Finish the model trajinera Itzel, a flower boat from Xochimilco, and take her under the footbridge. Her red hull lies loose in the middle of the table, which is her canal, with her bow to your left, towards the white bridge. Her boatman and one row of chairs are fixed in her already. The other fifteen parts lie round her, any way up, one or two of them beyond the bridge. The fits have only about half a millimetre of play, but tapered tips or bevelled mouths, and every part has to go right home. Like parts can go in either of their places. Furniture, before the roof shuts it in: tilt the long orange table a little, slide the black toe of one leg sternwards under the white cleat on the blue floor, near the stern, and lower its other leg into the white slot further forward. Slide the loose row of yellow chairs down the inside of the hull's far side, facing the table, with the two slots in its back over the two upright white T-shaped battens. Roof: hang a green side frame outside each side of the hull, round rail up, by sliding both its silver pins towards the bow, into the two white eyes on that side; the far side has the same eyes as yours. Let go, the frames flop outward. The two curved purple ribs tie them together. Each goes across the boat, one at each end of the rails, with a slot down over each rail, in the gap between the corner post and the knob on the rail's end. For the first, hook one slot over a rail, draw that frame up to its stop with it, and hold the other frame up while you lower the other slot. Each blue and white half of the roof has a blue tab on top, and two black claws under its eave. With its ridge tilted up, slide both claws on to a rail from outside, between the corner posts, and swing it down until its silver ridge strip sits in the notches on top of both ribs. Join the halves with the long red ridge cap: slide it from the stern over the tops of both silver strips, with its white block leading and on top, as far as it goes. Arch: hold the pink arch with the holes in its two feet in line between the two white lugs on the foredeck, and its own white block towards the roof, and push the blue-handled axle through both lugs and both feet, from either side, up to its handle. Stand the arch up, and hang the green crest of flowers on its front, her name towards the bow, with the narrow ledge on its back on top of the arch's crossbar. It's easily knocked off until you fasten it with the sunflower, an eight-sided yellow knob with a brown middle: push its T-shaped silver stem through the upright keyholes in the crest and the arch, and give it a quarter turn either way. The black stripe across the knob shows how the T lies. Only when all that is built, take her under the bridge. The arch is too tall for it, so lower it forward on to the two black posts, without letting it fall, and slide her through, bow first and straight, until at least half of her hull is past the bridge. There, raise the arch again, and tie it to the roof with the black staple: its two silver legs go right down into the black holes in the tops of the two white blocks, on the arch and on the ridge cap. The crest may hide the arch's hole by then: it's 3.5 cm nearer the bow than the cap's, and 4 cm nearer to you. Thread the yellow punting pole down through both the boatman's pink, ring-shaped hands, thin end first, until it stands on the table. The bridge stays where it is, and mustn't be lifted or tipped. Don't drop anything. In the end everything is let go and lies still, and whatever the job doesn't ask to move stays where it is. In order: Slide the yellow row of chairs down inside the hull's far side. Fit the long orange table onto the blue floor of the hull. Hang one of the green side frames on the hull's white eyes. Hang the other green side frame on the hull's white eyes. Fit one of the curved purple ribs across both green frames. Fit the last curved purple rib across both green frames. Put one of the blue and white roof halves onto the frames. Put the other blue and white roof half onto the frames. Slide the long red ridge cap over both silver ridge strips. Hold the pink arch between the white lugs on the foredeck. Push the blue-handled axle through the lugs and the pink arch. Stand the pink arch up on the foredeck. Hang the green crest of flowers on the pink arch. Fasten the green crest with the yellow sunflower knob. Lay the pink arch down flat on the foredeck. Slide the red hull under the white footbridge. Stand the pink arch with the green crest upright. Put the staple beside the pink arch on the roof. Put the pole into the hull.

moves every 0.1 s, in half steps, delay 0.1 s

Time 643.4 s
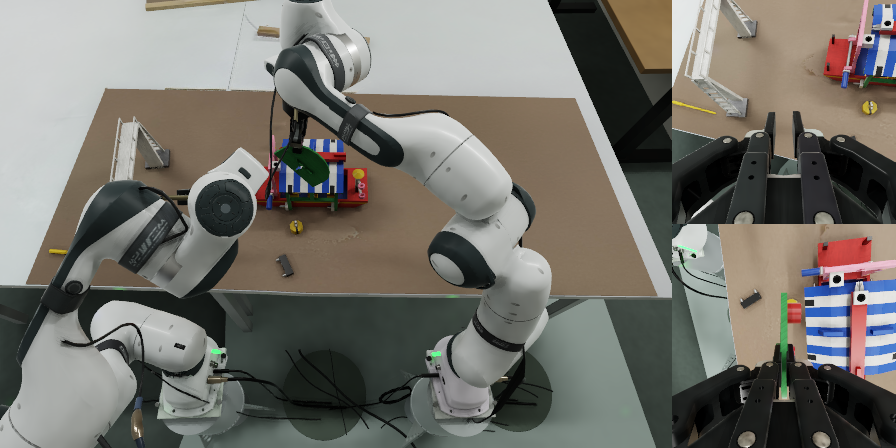C563 R481694395490598486508515598007e568659325 L443676354468578554595525520017e394673235

R498500506505494497494 L488488505507492495500
R499500504504496498494 L492492503505494497500
R499500504 L496494504
R502500504 L500498506
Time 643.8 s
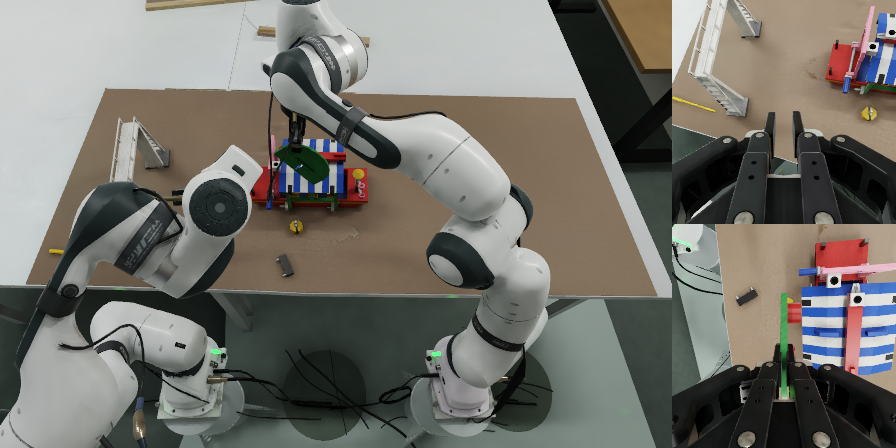C563 R481694395492599488505512599007e567659325 L441674354467577554594522526017e395674234

L503500505
L503500505
L504500504
L503500503
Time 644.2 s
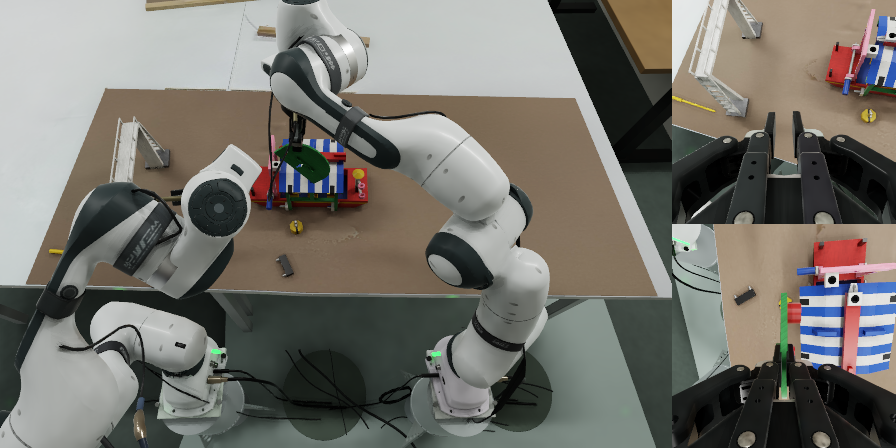C563 R481694396492599489505512599007e567659325 L441674355467577555594521526017e395674234

hold
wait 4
R483498507510488495494 L487500502501488493500
R467496513516474490494 L473500500503474484500
R450496520523464486494 L460498500503462476500
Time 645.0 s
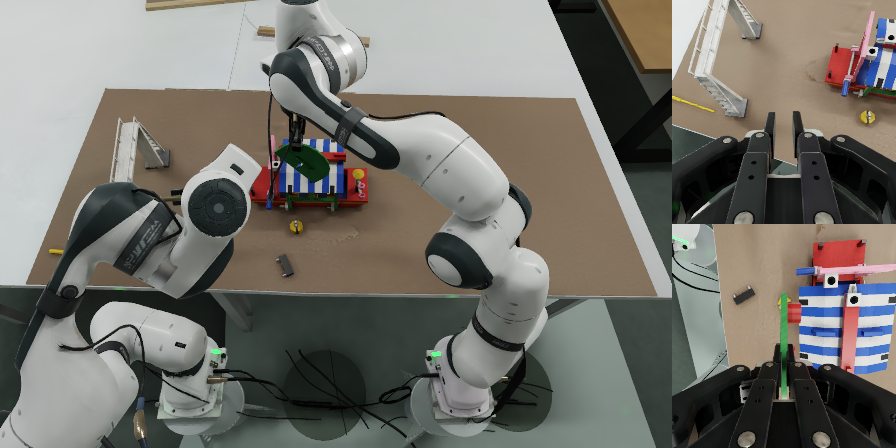C563 R481694396493599490502510599007e566660325 L440674355467577555594519529017e396674234

R439498524527460484494 L450498496502456470500
R434502530527458484494 L447498490502454467500
R434502532526456486494 L447496485502452467500
R437502535525456484494 L448494481502452467500
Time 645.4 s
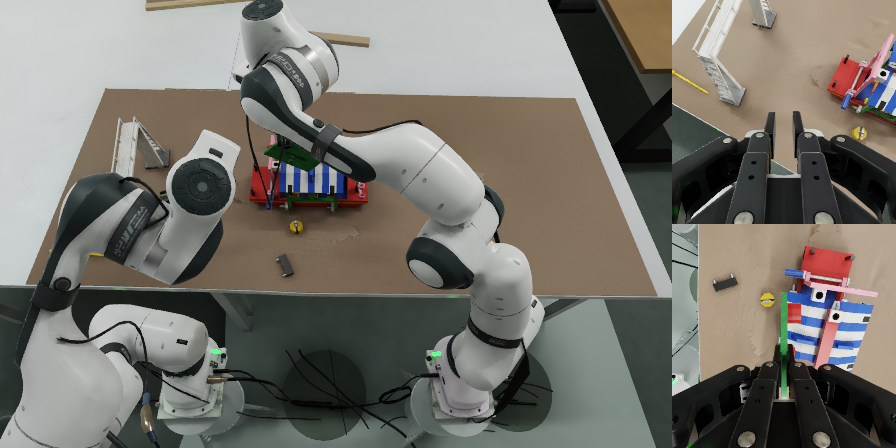C563 R473693398503600504483497598007e557666327 L434674357467580550587506548017e400674234

R438502536523456486494e396612536 L448494481502452467500
R441504536523456486494 L448496481502452467500
R441506536523456489494 L449496482502452467500
R447510533522454487494 L449498482502452467500
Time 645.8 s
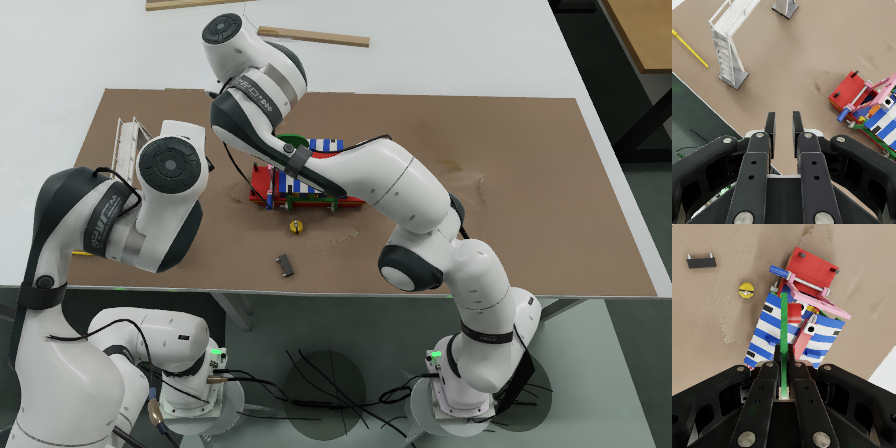C563 R465694402510598518460487591007e545677329 L426674357468584544573492568017e405675233

R449510530522454485494 L449498482504452469500
R451512531522454485494 L451498483504452469500
R450514533525452484494 L451498483504452469500
R451518534525452484494 L452500482502454467500
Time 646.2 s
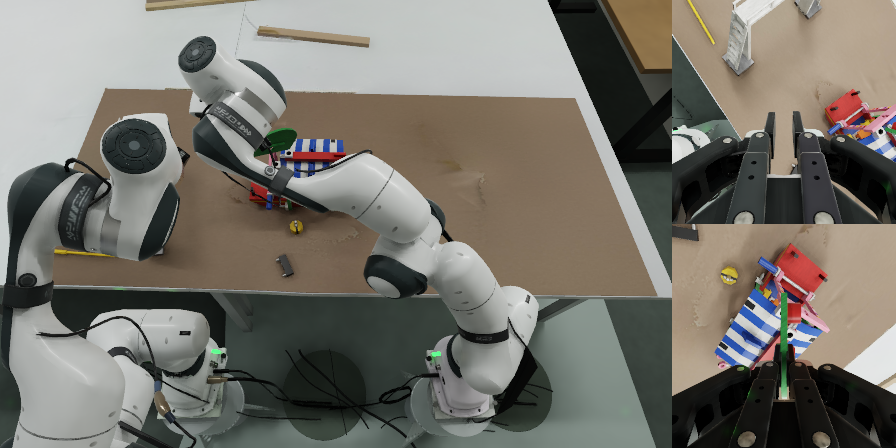C563 R459697404514594530439484578007e539683328 L418674357471587539553480583017e409676233

R458522532525452484494e546422458 L454498483502454467500
R470530524523452483494e560406454 L454498483502452467500
R487530515521452479494 L454498486502452467500
R499536507521452476494 L455498487502452467500
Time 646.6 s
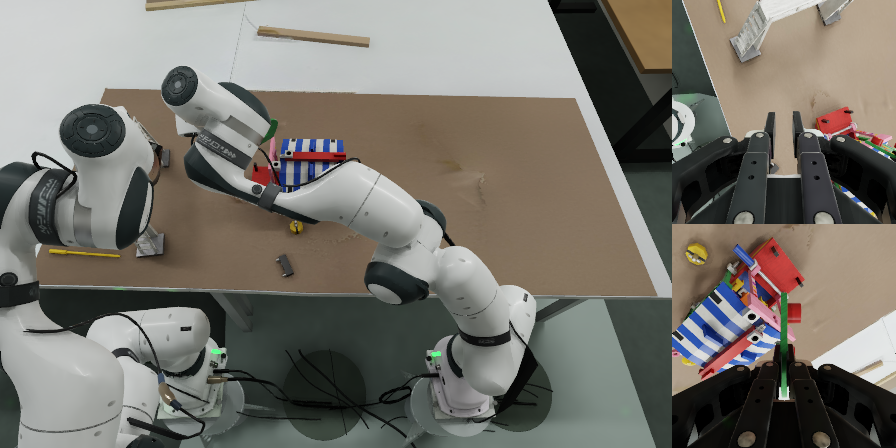C563 R449701409512589545422480559007e539680325 L410674358476591535528472592017e414676233

R504542504521452476494 L457498488502454467500
R507548501520452478494 L458498490502454467500
R510554498520450478494 L458500493502454467500
R512558495518450476494 L459500495501454469500
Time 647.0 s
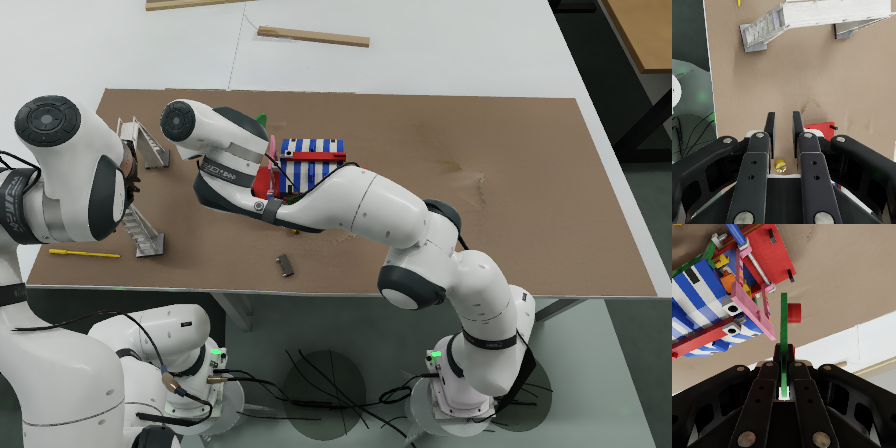C563 R446707412510581557409485538007e544673321 L402674357482593533500467594017e419675235

R515560492518450476494 L460500497499454467500
R519564487517452478494 L460500500499454467500
R523568486517454478494 L459500501501454466500
R533562484512464484494 L459498504501454466500
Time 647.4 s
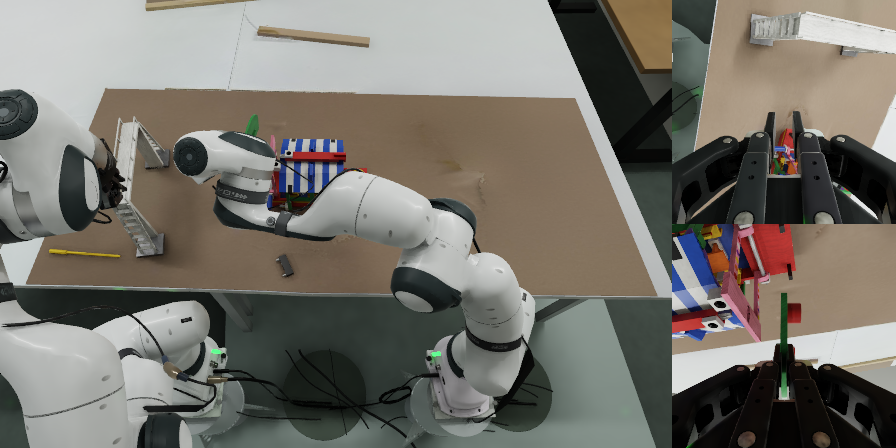C563 R445715414506574567401494515007e549667318 L395675358488594531472467590017e423674237

R540554482506472490494 L459496504501454466500
R544542480502482494494 L461496508501454466500
R544534480501486499494 L461496511502456467500
R536522481499490501494 L461498514502456467500
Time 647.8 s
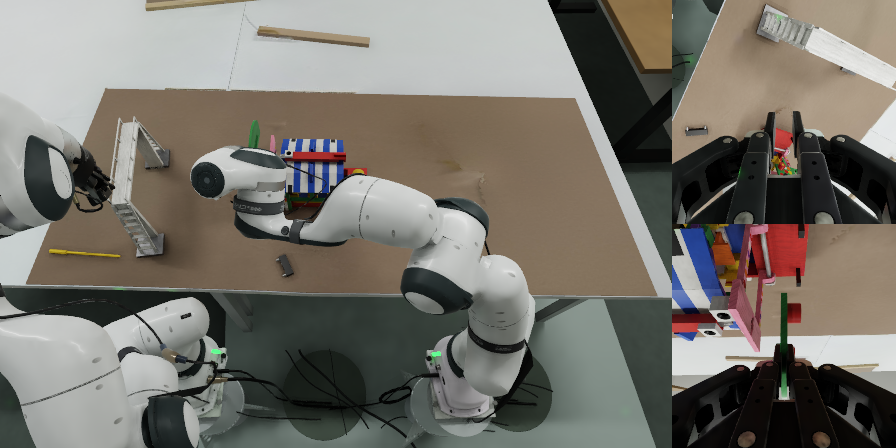C563 R448723414504570571400501504007e553664316 L388676359496595530447472580017e426671241

R527514481497492503494 L460498515502456467500
R520508480499494504494 L462498519504456466500
R515508484499494504494 L462498522504456466500
R512508484499494504494 L462498525504456466500e514472544
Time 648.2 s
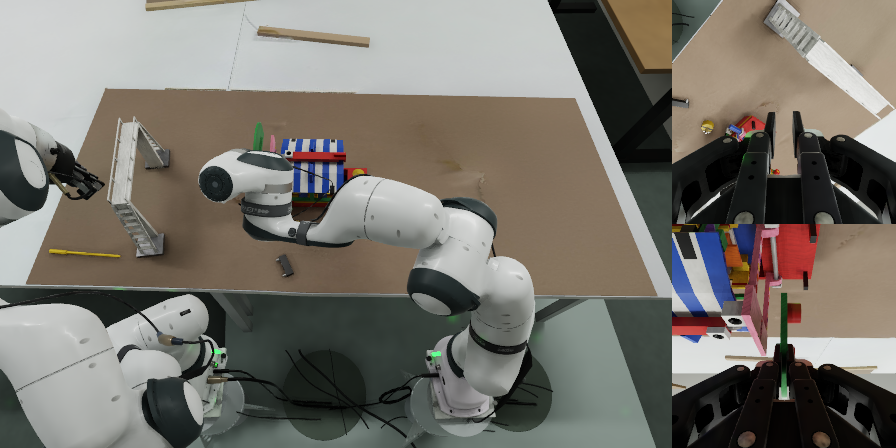C563 R450724414503570572400502503007e555662315 L381677361504595531426482564017e429668246

R510508485498496506494 L462500528504456466500e513472546
R512510487 L465502533502456467500
R514512491 L467504537502456467500
R511516491 L472508544502456467500
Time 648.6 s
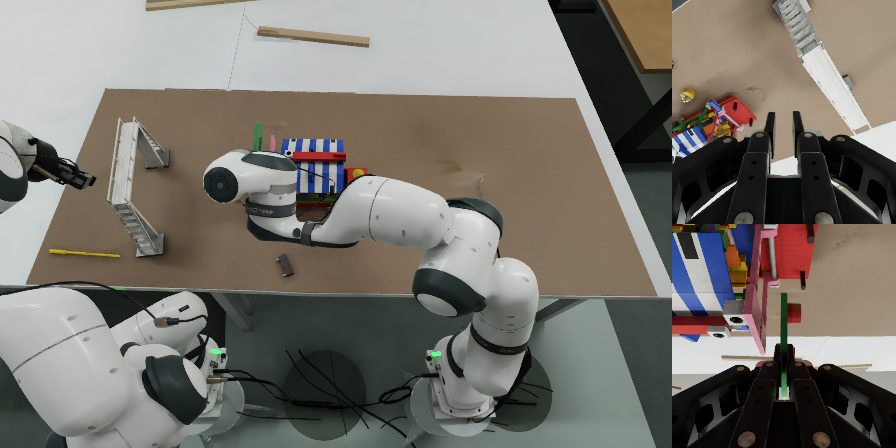C563 R451723413500570572400500501007e557661314 L375679365512593534411495545017e430664252

R505514494 L475510547504456466500
R500510497 L477512547502460467500
R497504500 L481514542502466470500
R496500502 L485512535504472474500
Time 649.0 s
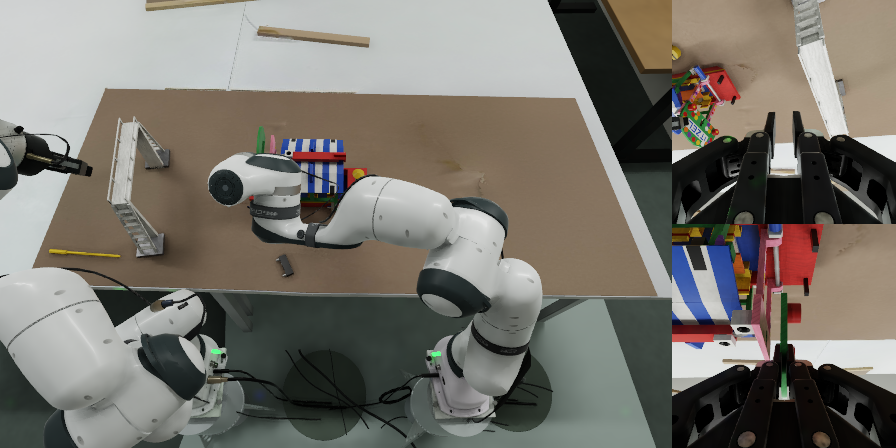C563 R452725412500571571400499501007e559660314 L371681371518591538403510523017e430661258

R496498504 L493508523503480481500
R496498504 L495506517503484484500
R496498504 L498504514503486487500
R496498502 L498504514503486487500
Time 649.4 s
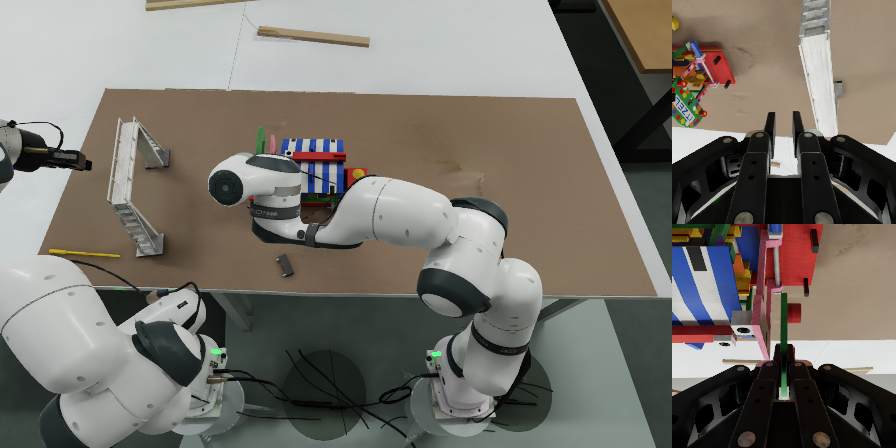C563 R452725412500571571400499501007e559660314 L369683376522589540403519512017e429658261

R496498502 L497504516503488487500
R496498502 L497506516503488487500
R496498502 L497506516503488487500
R496498502 L498504511502490491500
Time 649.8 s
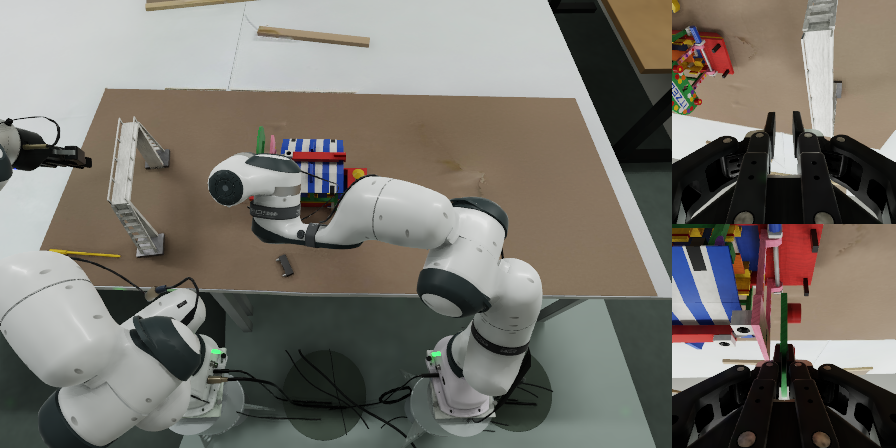C563 R452725412500571571400499501007e559660314 L368684378524587543403525505017e429658263

R497500503 L500500506502494494500
hold
L506496500
R499504501 L506496500
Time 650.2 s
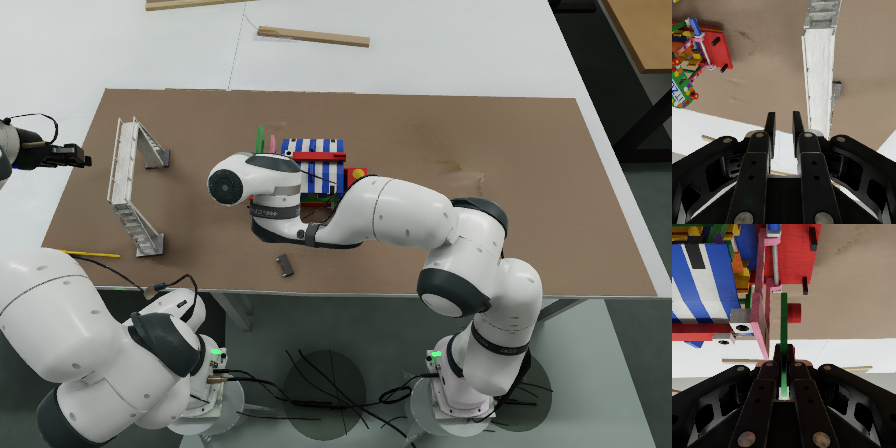C563 R452725412500570571400499501007e559660314 L367685379525587543404527502017e428657264

L506498500
L504498498
L504498498
L503500497
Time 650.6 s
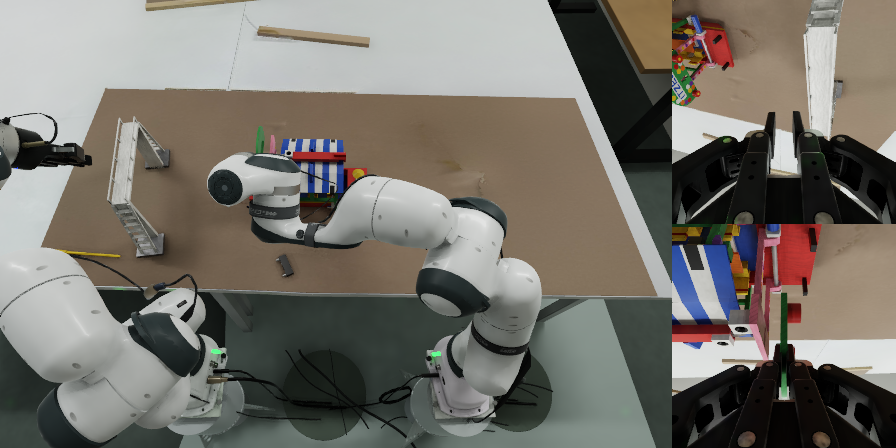C563 R452725412500570571400499501007e558660314 L367685379526586544404528502017e428657264

L503500497
hold
hold
hold
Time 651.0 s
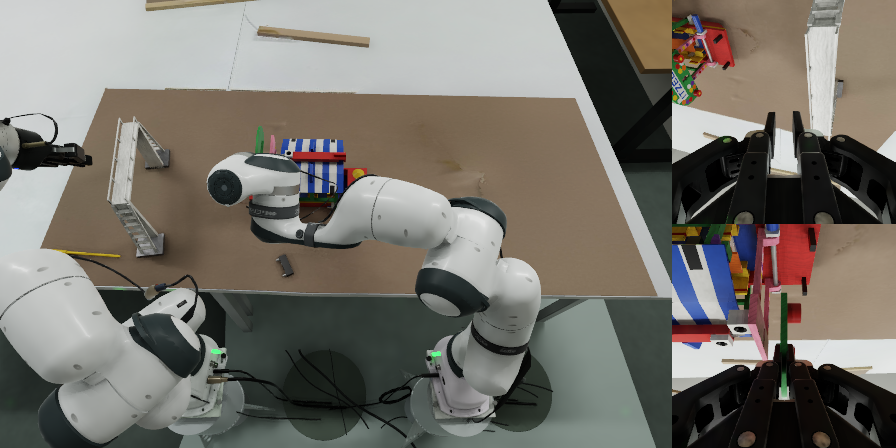C563 R452725412500570571400499501007e558660314 L368685379526586544404528502017e429657263

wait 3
R506500500
R511500499
R514500499
R518500500501500499494
R523502499
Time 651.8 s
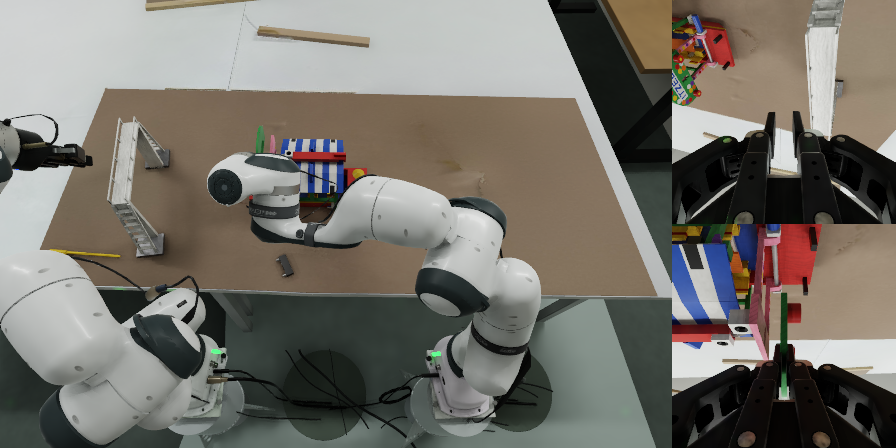C563 R452725412500570571400499501007e558660314 L368685379526586544404528502017e429658263

R525504496
R524504494
R521502492
R519500490
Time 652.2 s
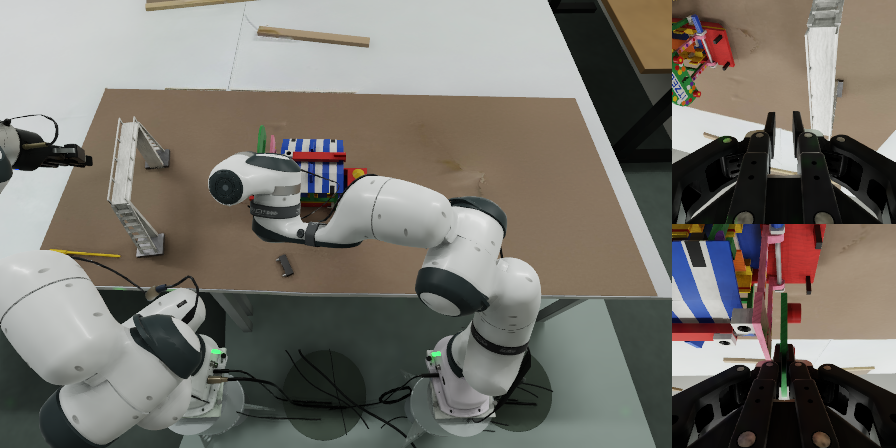C563 R453726413501570571400500501007e558660315 L368685379526586544404528502017e429658263

R519498490
R516498490
R511498494
R504498496
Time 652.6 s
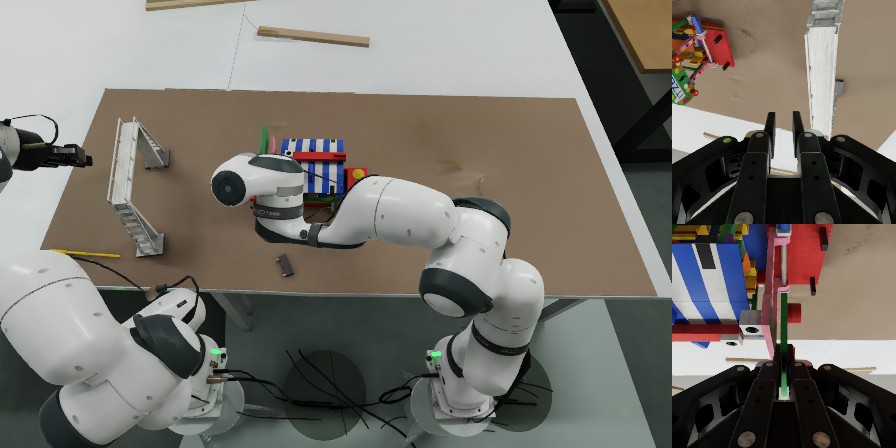C563 R455726412501570571400501501007e560659314 L368685379526586544404528502017e429658263

hold
R494502500
R493502502
R495502503
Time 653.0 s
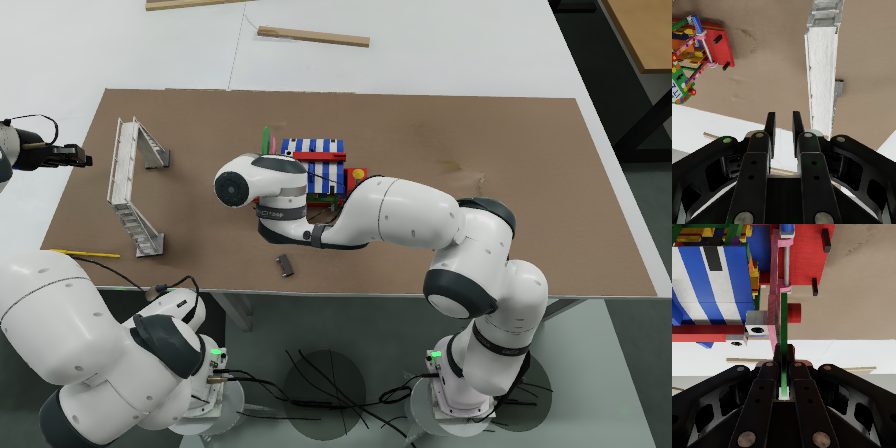C563 R456725411501570571400500501007e561658313 L368685379526586544404528502017e429658263

R495500503
R495500503
R496500502
R496502502
R496502502
R499502501
R500502503
R503502503
R506502502
R507504501
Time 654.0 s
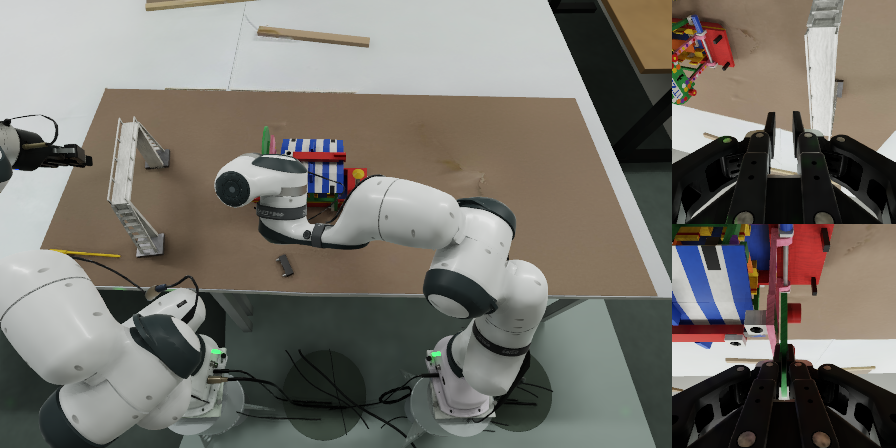C563 R456725412500570571400500501007e561658313 L368685379526586544404528502017e429658263

R508504499
R510504498
R513502498500500503494
R513502498
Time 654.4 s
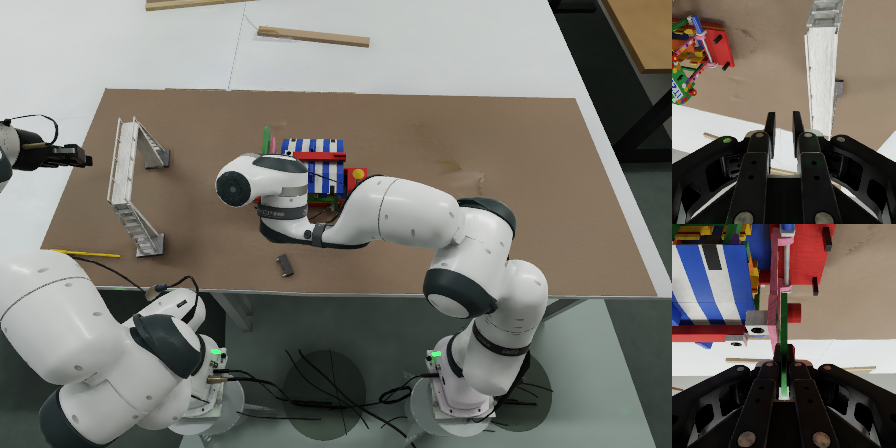C563 R456726412500570571400500501007e561658313 L368685379526586544404528502017e429658263

R515500498
R517498496
R515496495
R514496493
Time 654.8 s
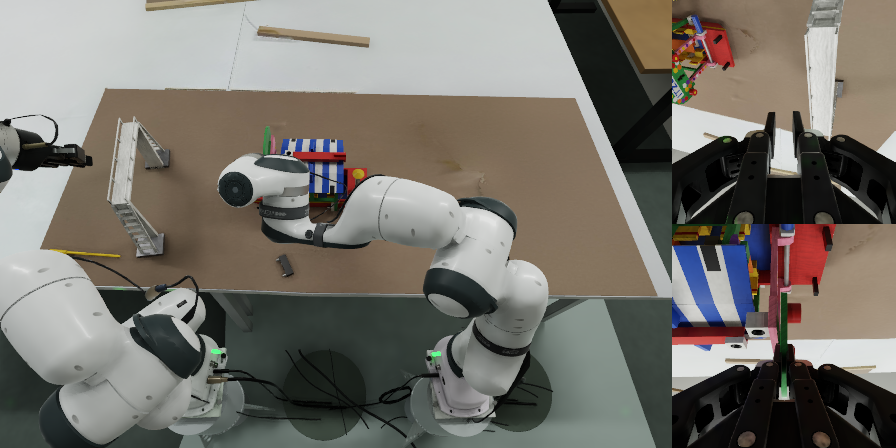C563 R457727413500570572400499501007e561658313 L368685379526586544404528502017e429658263

R512496495
R511496494
R510496495
R508496497
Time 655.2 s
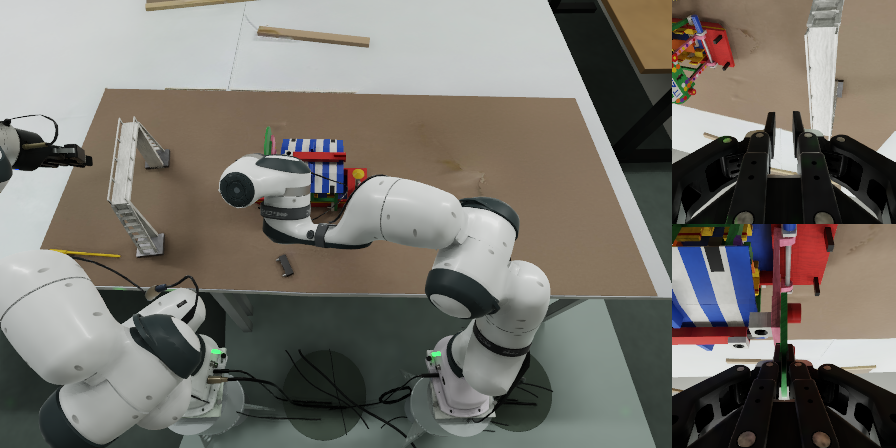C563 R457726412500570572400499501007e562658313 L368685379526586544404528502017e429658263

R504498498
hold
hold
hold
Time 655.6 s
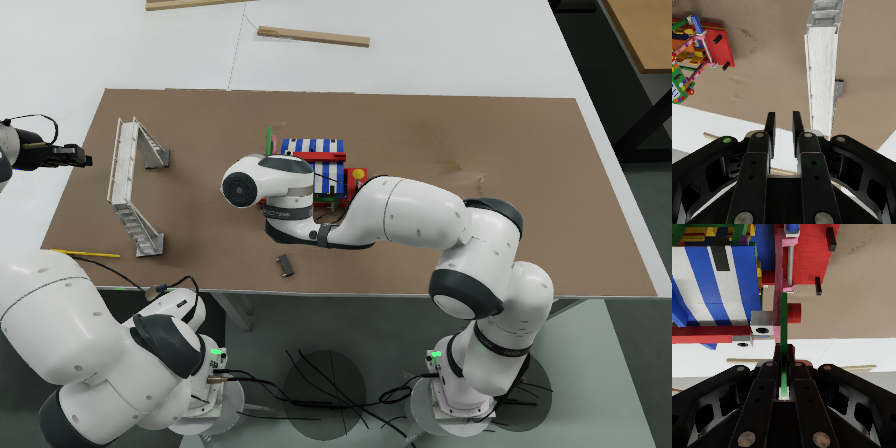C563 R458726412499570572400498501007e563657312 L368685379526586544404528502017e429658263

hold
R500504500
R501506501
R501510501
R503510500
R503508500
R501506501
R501504501
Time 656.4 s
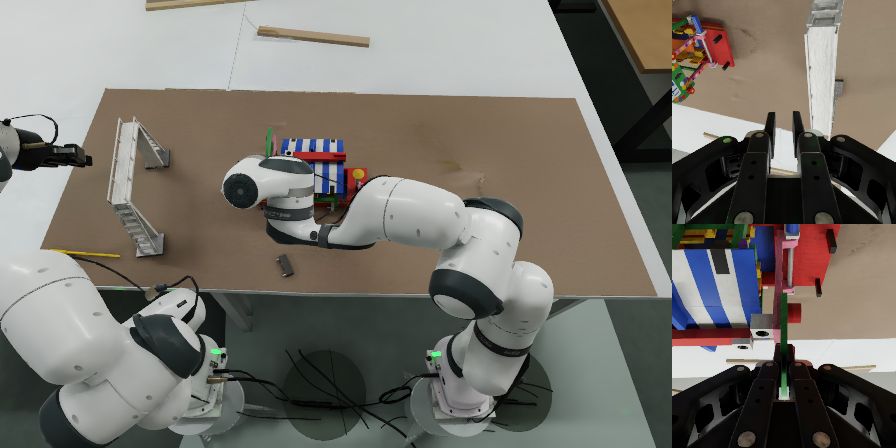C563 R458727412499570572400498501007e563657312 L368685379526586544404528502017e429658263

R501504501
R501504501
R501504501
R501504501
R501504501
R501504501
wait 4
R501502501500500500518 L484500488495502503500
R501502501500500500518 L468500479489502506500
R502492491500500500518 L441502464481504513500
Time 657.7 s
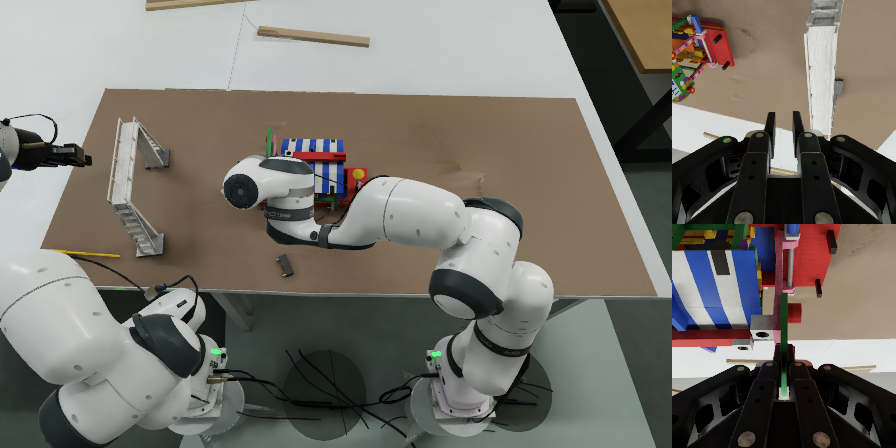C563 R459727412499570572400499501011e563657312 L367684379526586544404527502017e428657264

R499478480500500503508 L422504450473504516500
R494470473 L428504452474504514500
R495462466 L423502451473504516500
R499458462 L419502447470504516500
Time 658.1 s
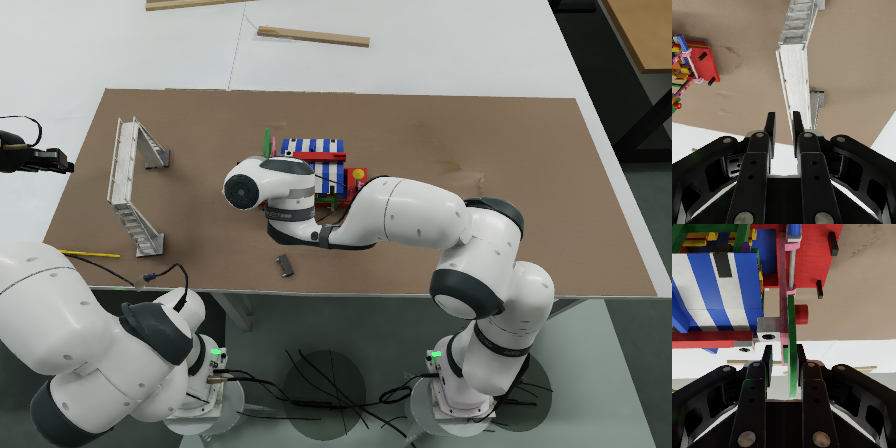C563 R459727411499570571400498500024e564657312 L358685374521591537402522501017e426655267

R502458459 L420502445470504516500
R508470448497506500500 L417500443468504518500
R510482440494512500500 L413500442468504518500
R512492436492514501500 L417498443468504518500
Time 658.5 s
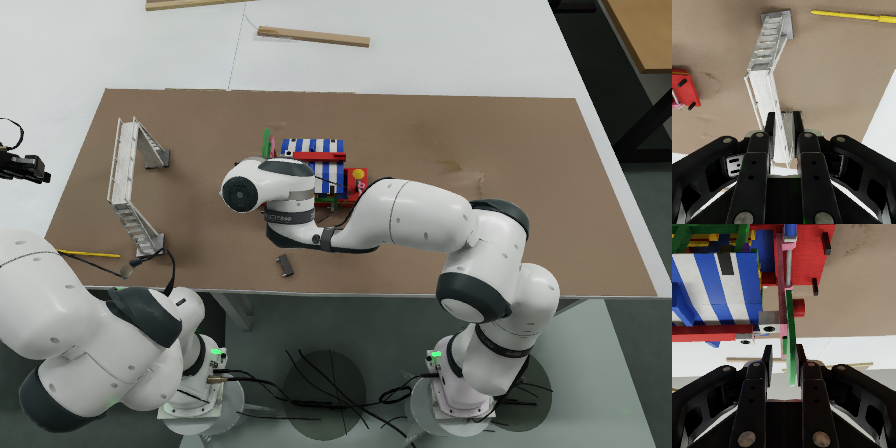C563 R459723407499570572400497501024e565656311 L346685367514596525401514501017e422652272

R516520431487522502500 L420496445470504516500
R520544429485528502500 L426496448471504515500
R521560431483532504500 L430496449472504513500
R517570432480534504516 L438496453475504513500
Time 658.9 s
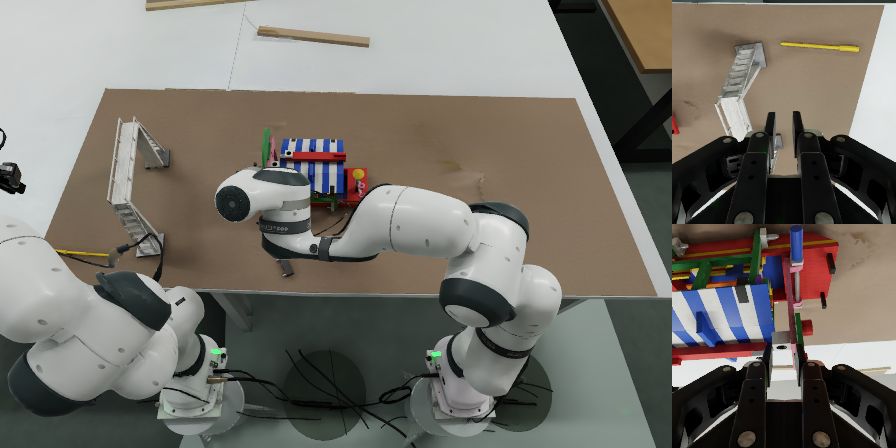C563 R461727400506572569401497511024e565655309 L335686360507599512400507501017e418650277

R513576434480534504516 L446494458478502513500
R510576437480534504516 L454494462479502511500
R510578437480534504517 L468494469485502508500
R510578434480536504513 L480494477488500505500
